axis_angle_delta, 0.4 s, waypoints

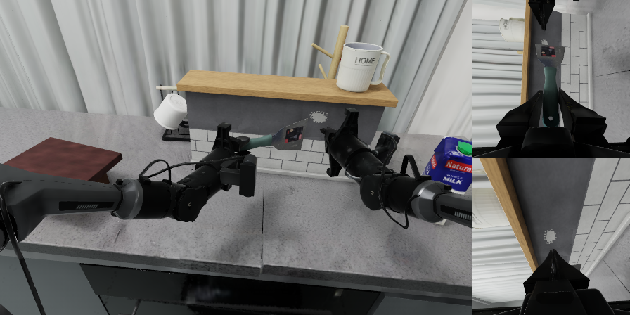R 466 -162 199, 96 28 -2, -3 2 -100, 0. L 397 32 180, 90 -44 -6, -8 -2 -100, 27. Camera -103 -1 503, 81 8 -58, 11 -99 2

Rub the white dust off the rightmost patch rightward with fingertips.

right position: 0.8 1.1 0.1; rotation: -0.41 0.04 0.91 1.0
left position: -1.1 4.7 1.6; rotation: -0.72 0.60 0.34 10.8; gripper: 1.6
